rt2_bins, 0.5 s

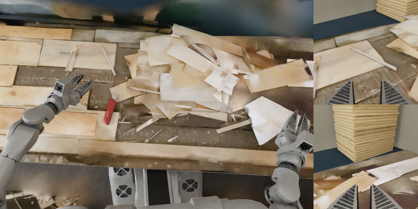R 297 -542 241, 77 -53 -34, -57 -82 0, 20. L 572 295 78, 71 -40 -58, -51 -86 -3, 44. Camera 86 14 1151, 30 -3 -95, -7 -100 1

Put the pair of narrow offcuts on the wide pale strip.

0 128 128 128 128 128 128 212 86 89 127 127 128 100 158
